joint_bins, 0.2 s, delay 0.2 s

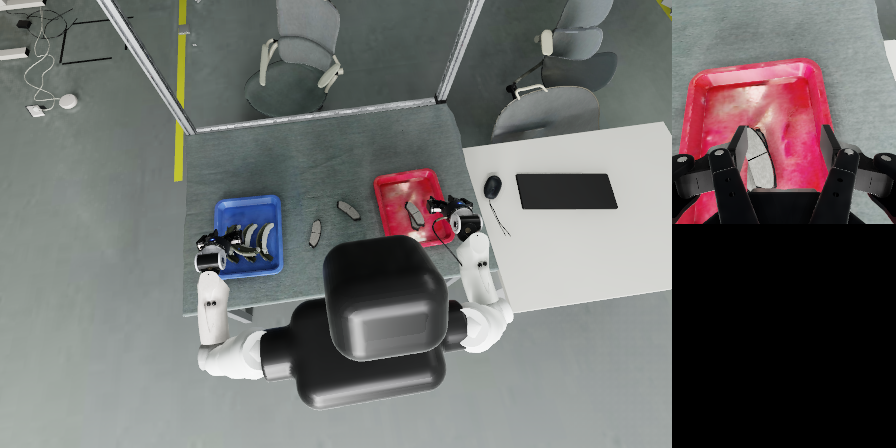R joints -3 -23 0 -106 57 12 60, 437 -342 180, 72 4 -70, -2 -100 -8, 62. L joints -2 25 7 -105 -57 1 -63, 406 386 176, 70 0 -71, -1 100 -1, 63. Camera -34 47 1260, 36 -2 -93, -11 -99 -2

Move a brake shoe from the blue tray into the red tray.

124 121 129 129 123 128 145 180 125 135 128 131 134 129 112 179
